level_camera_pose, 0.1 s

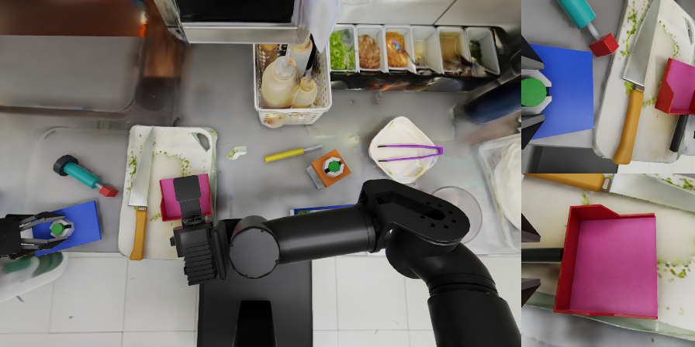R -157 633 -51, -29 95 8, 94 27 21, 36. L -486 644 -48, 62 77 14, 26 -3 -96, 44. Camera 707, 1 99 14, 100 -1 0
R461658237471595508594527521036 L379661238562577514526497404044

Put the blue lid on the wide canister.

R463655238470595509593528523036 L381658239562577515526498404031
